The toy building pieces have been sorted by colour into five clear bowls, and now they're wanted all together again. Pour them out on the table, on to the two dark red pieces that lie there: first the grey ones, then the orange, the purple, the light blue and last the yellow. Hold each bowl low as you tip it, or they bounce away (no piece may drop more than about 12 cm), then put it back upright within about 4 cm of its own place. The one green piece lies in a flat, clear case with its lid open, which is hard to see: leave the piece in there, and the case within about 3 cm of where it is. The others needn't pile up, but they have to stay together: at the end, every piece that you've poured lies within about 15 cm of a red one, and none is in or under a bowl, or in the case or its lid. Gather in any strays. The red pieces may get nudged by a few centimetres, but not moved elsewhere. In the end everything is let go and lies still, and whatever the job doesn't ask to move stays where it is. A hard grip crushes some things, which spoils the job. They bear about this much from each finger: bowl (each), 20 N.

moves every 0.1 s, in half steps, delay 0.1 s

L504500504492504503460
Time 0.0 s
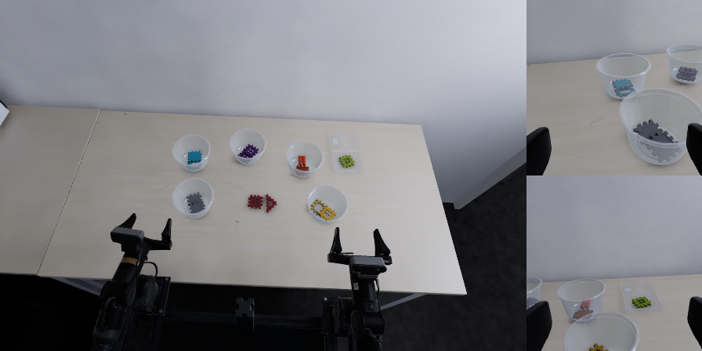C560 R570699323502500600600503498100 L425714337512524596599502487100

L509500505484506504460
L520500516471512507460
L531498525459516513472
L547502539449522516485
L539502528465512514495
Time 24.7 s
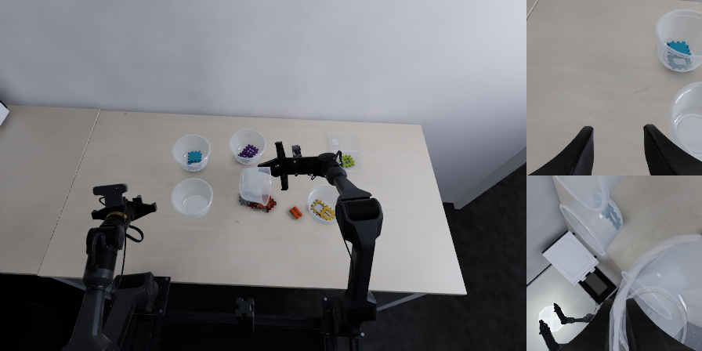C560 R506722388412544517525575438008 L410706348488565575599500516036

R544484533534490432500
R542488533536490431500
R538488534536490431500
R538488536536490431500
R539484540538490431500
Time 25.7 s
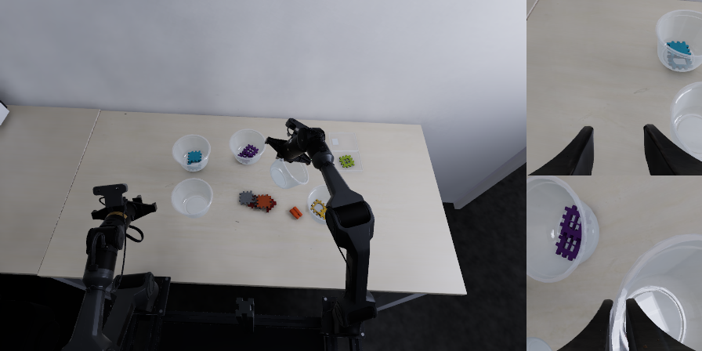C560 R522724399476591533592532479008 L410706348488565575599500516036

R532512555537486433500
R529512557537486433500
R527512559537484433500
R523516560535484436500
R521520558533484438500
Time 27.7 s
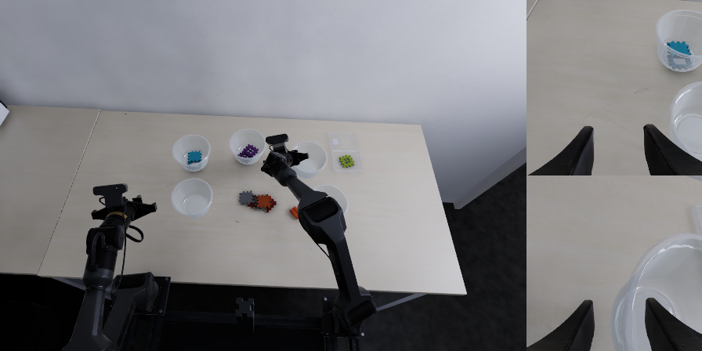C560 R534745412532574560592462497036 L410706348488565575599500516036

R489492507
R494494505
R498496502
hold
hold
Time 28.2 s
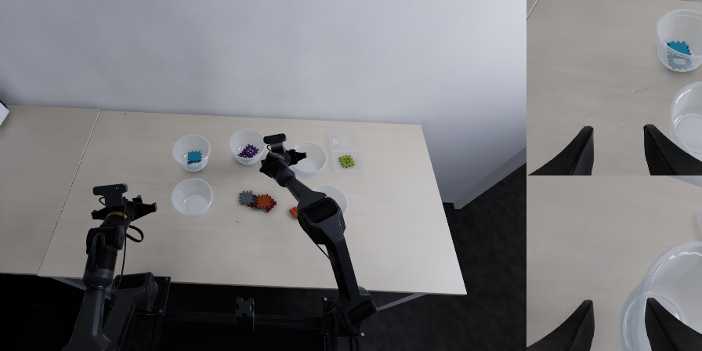C560 R532745413530573562593463498036 L410706348488565575599500516036

hold
R498480500 L511500511498506500500
R494464501 L525502521496510500500
R495430493 L551502544492520501500
R500400482498500502500 L574498562490526503500
R525390453495500509500 L596498578489532507500
R548396428494500515500 L611502586489532509500
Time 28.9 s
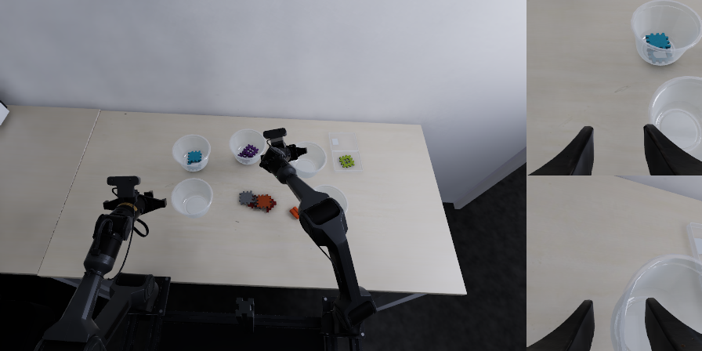C560 R531735412529573562594465498036 L420708355497570571600501503036

R573422403492502517500 L621506587491530511500
R590444393494504519500 L627506586493528511500
R594460389496504521500 L630510582495526513500
R592466387498502520500 L630510580498524514500
R589470385502502520500 L632514577498522516500
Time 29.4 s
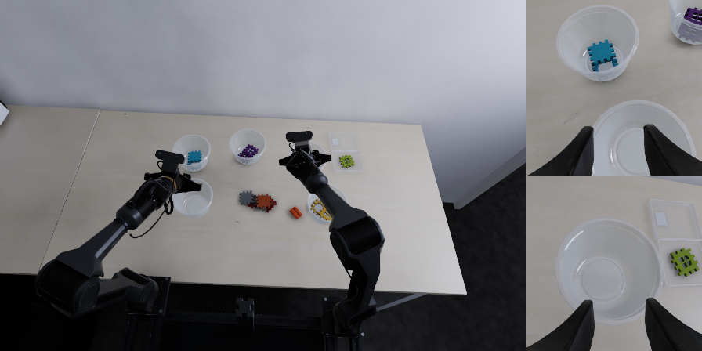C560 R548718389520578559597478496036 L448712374506576564597510479036

R589472383504502520500 L632518575500520518500
R587476379506504519500 L629522570500518518500
R585478379508506517500 L629524568502516520500
R580482376512508515500 L628528566504514520500
R580484376514510513500 L626530566506514519500
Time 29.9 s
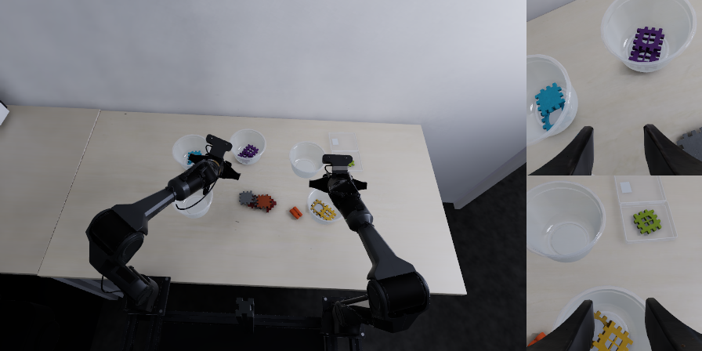C560 R566712367513577562599490491036 L474717388507577563592520466036

R576488374515512510500 L622534566508512519500
R572490373517514508500 L619536569510512519500
R559496384517516506500 L602540565510510517500
R548498396516516502500 L587540560510510517500
R531502424512512501500 L557530544508506513500
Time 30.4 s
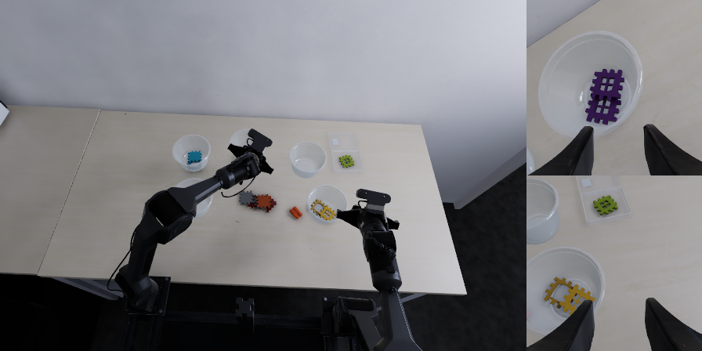C560 R583708339517569570597499477036 L501728404505574567585532459036

R518506446508508501500 L534520530505504509500
R506508469 L514506517505502506500
R500508484 L505496507
R497506492 L500492504
R498508496 L502492502
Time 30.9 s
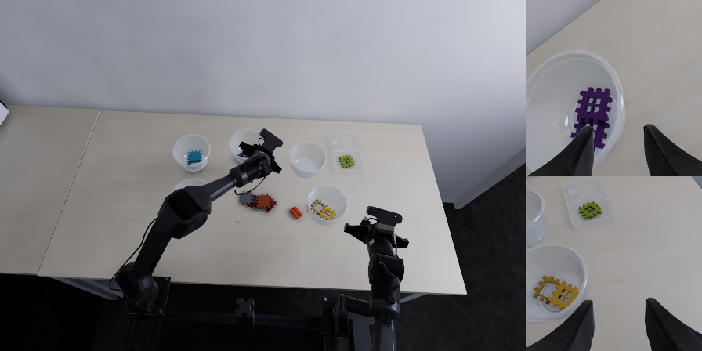C560 R585707332520565573596500474036 L505732408504574568583535457036

R498508496 L502492502
R498508496 L502492502
R500506496 L500494500
R500504498
hold
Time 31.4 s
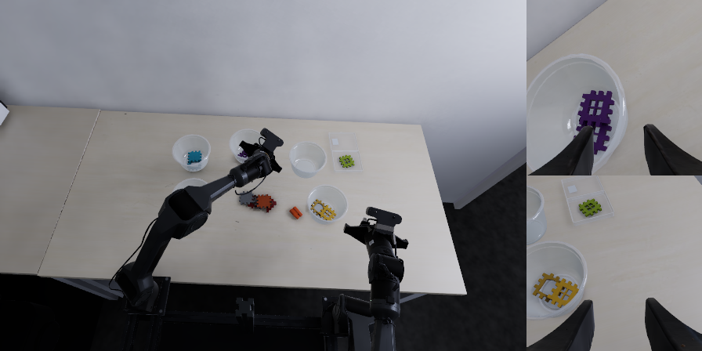C560 R585708332519566573597500474036 L506731408503573569583536457036

hold
hold
hold
L503510510
L504522518498500500500
L504540534
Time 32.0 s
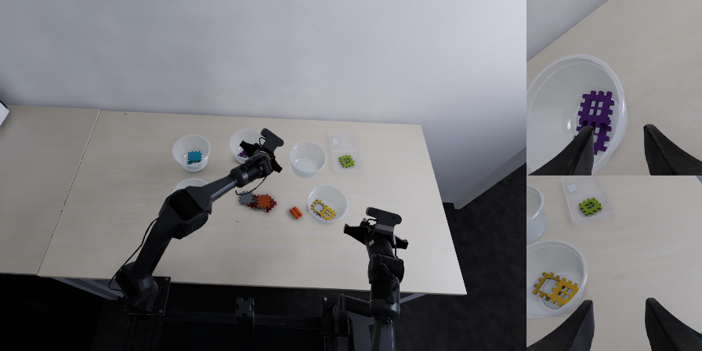C560 R585708332519566573597500474036 L507732409503573569583536458036

L504552548
L500556554
L498554555
L499542542
L500530532
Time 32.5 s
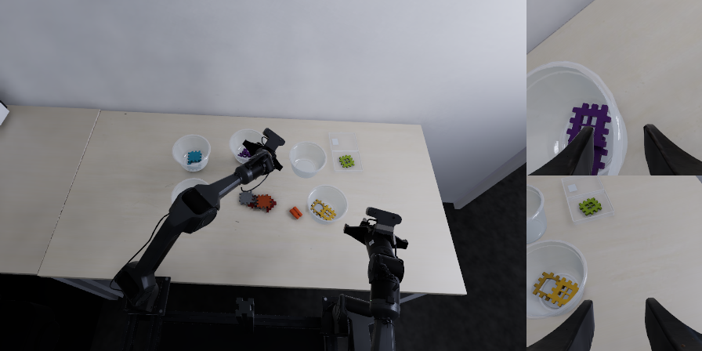C560 R585708332519566573597500474036 L507743418501573568582538458036

L502514520498500496471
L501504512500500496471
L501500506500500496484
L496502504
L496502504
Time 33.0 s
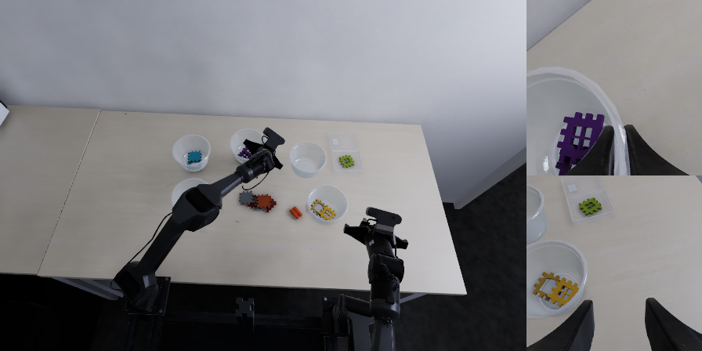C560 R585708332519566573597500474036 L508745420502573568582537457007

L496502504
L496488502
L498474498
L500456498
L500440498
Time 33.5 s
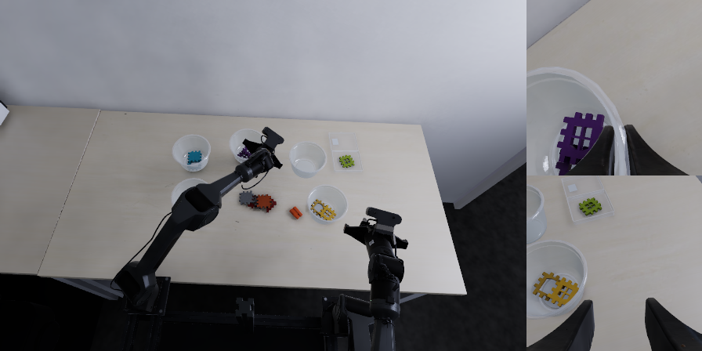C560 R585708332519566573597500474036 L507744420502574567583536457007

L500438500
L498444500
L498462500
L498476500
L498484500
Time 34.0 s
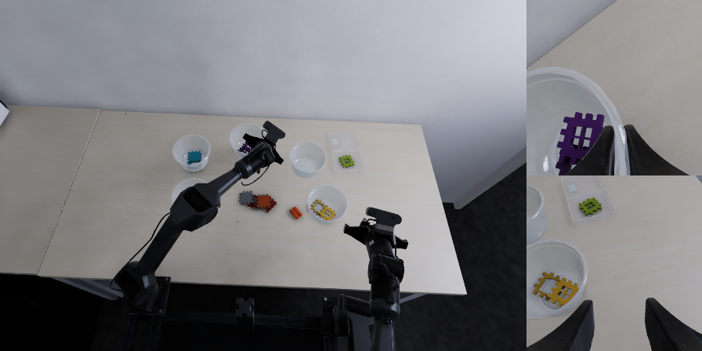C560 R585708332519566573597500474036 L508736420503574567583536457007

L498486500
L496488500
L496488500
L498488500
L498492500
L500494500
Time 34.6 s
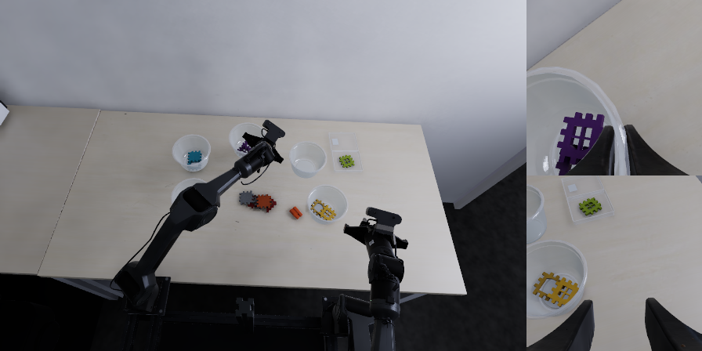C560 R585708332519566573597500474036 L507735420503574568583536458007

hold
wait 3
L503492492495500494500
L506486481491498489500
L512476460479494476500
L516472444470490465500
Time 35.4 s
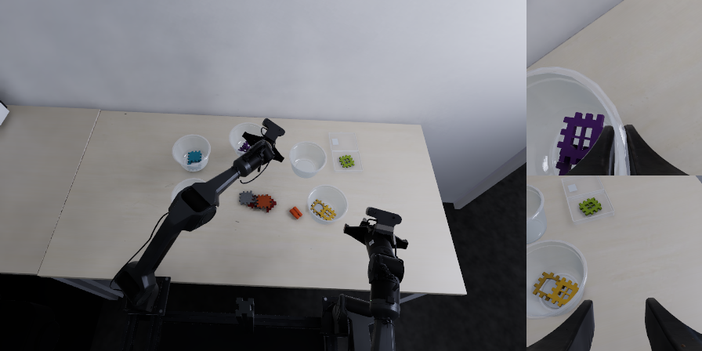C560 R585708332519566573597500474036 L508732418506576565586529457007

L520472427461488456500
L523474419454488451500
L526478414452488449500
L530480414450486449500
L533486416448486450500
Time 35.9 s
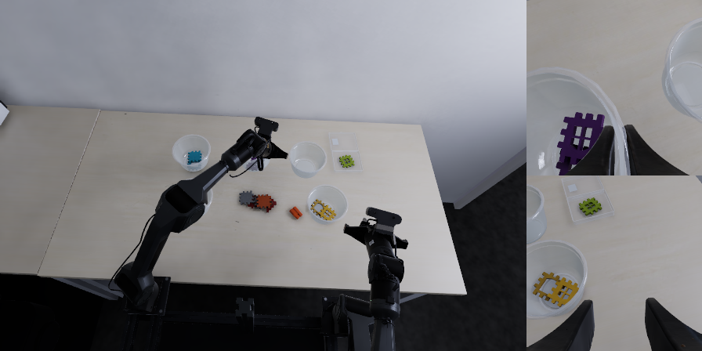C560 R585708332519566573597500474036 L513724404527585545592491463007

L533490416448486450500
L533494420446484450500
L534496426446482450500
L535496436446480450500
L534496442446478450500
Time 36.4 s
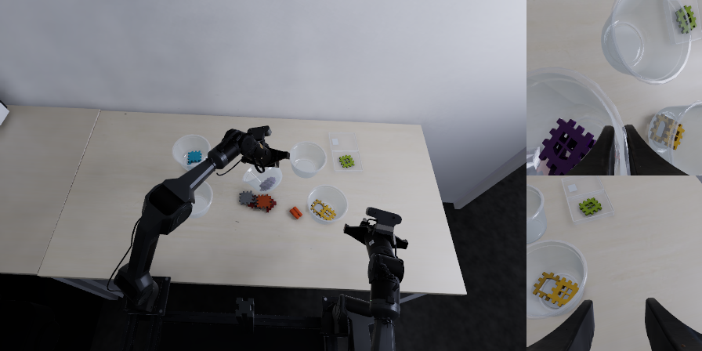C560 R585708332519566573597500474036 L519721386555582516583446488007

L527498455448480452500
L520498463450480453500
L512498479455482457500
L507500487457482459500
L500502496459484462500
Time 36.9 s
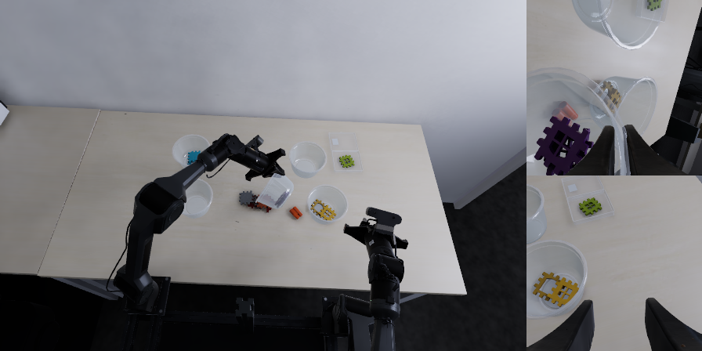C560 R585708332519566573597500474036 L523720378578563500561424522007

L496504498462486464500
L494508503462488468500
L492516503462490468500
L489522505462490468500
L487526508462490468500
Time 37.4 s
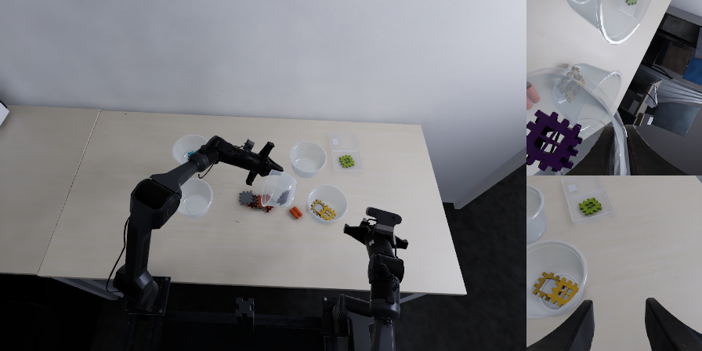C560 R585708332519566573597500474036 L521719380591542498538420546007

L485524508464490468500
L485522508466492470500
L489520505473494475500
L490518503478496480500
L496516498484498488500
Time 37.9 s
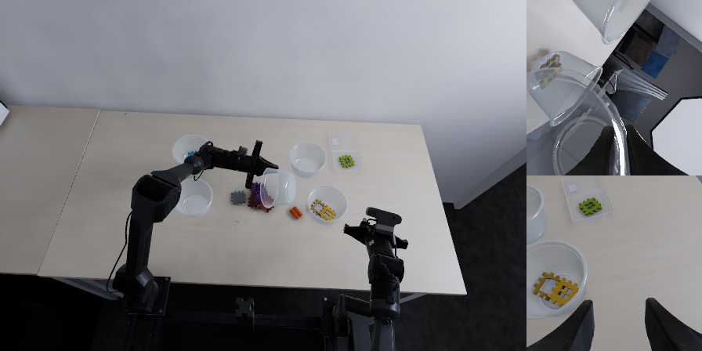C560 R585708332519566573597500474036 L519720383597524499520425563007

L499516494489500493500
L499516494492502497500
L499516492494502499500
L499516492494502499500
L499516492494502499500
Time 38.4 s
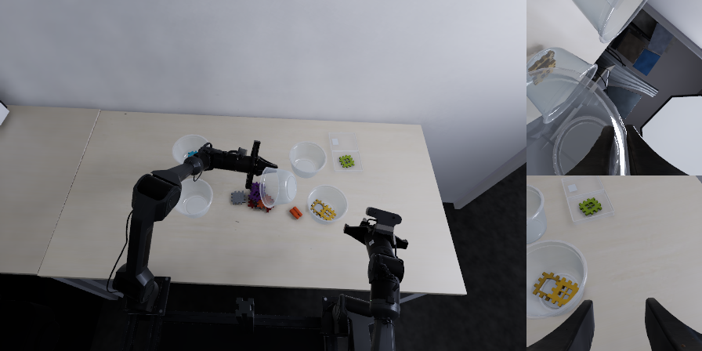C560 R585708332519566573597500474036 L518721383598522499518426564007

L501514494
L500510496
L500504498
hold
hold
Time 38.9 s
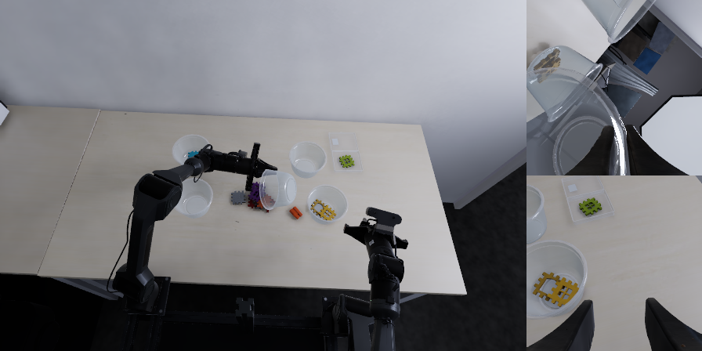C560 R585708332519566573597500474036 L518722382598521497518427566007

hold
L498498504507502505500
L497496506511504511500
L494492515525508523500
L489488525536510534500
L484482534547512543500
L480478539554514548500
L479482543556514552500
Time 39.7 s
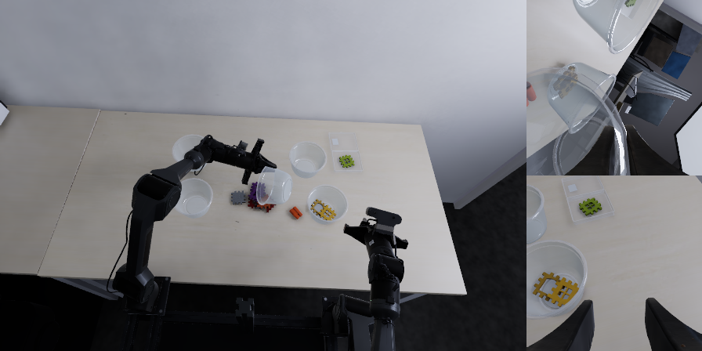C560 R585708332519566573597500474036 L516721386591542495539420545007

L479486543556512552500
L479490545558512552500
L485490542558512552500
L487490546558514552500
L487492546558512552500
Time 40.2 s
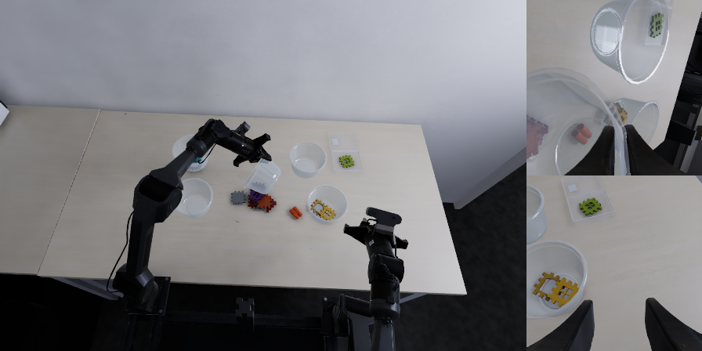C560 R585708332519566573597500474036 L511720394570571505570429509007

L486500550558512552500
L486508550557512554500
L488512556557512554500
L491514559556512552500
L493518563556514552500
